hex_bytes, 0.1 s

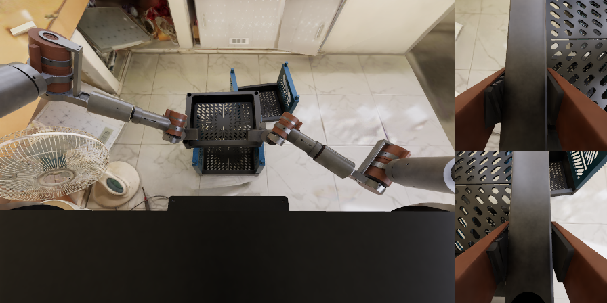R 148 778 405, -2 85 52, 100 1 2, 32. L -200 786 417, -4 85 53, 100 3 2, 31. Base. Head 0 68. Camera 1112, 0 93 37, 100 0 0

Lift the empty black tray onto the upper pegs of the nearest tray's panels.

74186876F7EA7FC7FEFFF73E8687897EB7FB7FCFFF800800800800800
